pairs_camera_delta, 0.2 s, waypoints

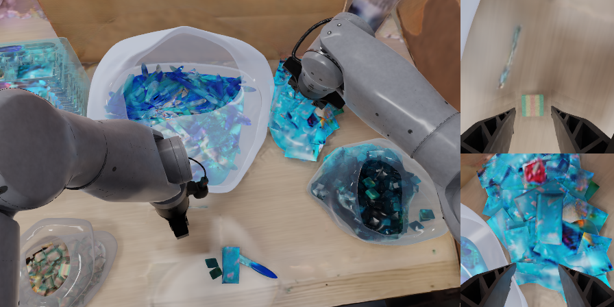R 164 -124 857, 0 15 99, 77 62 -10, 36. L -119 141 850, -1 47 88, 35 83 -43, 30. Camera 843, 0 -47 -88

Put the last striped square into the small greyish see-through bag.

R: grip=-1 | L: position x=+0 y=+2 z=+6 rotation rx=+0.2 ry=+0.0 rz=+0.0 grip=+1
